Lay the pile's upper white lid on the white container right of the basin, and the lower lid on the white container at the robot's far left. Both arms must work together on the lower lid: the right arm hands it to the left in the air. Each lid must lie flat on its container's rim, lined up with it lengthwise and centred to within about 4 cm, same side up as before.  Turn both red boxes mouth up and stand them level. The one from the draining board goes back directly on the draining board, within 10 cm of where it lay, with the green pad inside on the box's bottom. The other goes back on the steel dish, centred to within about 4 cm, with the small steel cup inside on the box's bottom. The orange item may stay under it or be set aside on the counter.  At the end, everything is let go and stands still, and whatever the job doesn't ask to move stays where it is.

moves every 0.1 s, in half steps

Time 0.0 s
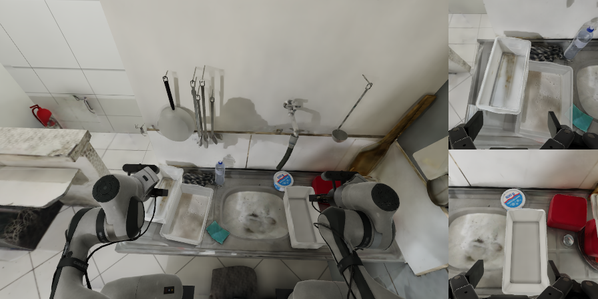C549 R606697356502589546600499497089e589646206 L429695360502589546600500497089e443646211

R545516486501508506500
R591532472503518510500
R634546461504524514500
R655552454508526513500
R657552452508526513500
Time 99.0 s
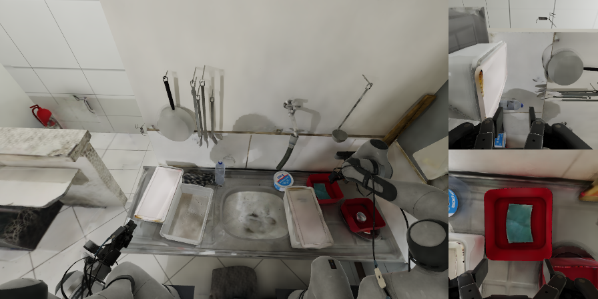C549 R661744402497600509600502504080e643639285 L398740346543499590500400499040e400632245

R510476418499496494500
R497496462499496496500
R489500491
R492496503
R499494506506498497500
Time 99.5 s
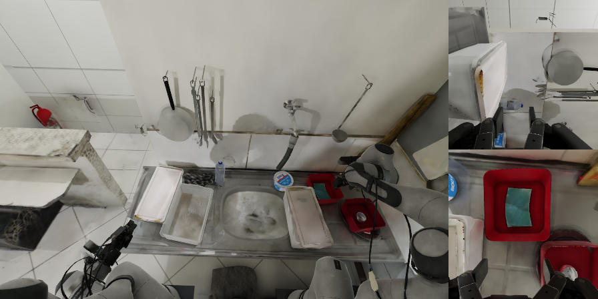C549 R661743394499600507600501504080e638634279 L398740346543499590500400499040e400632245

R502494504
R504496499
R504498499
hold
hold
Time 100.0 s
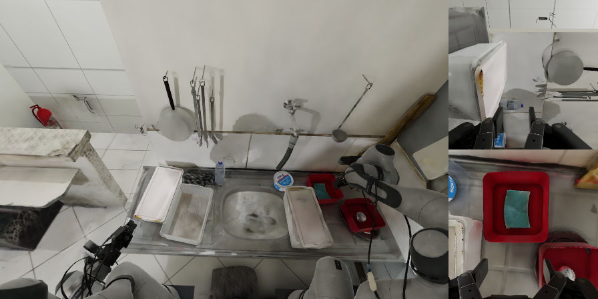C549 R661742394500600509600500505080e638633278 L398740346543499590500400499040e400632245

hold
hold
hold
hold
hold
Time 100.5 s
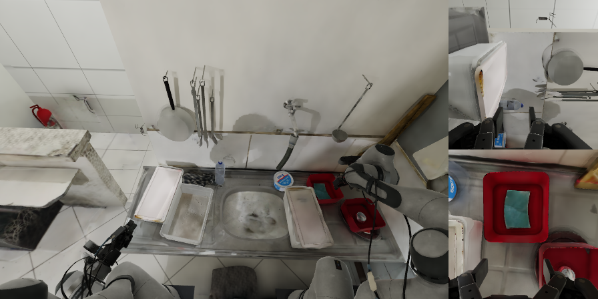C549 R661742394500600509600500505080e638633278 L398740346543499590500400499040e400632245

hold
hold
hold
hold
hold
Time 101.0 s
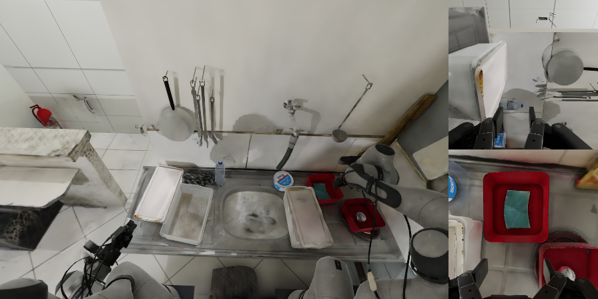C549 R661742394500600509600500505080e638633278 L398740346543499590500400499040e400632245

done
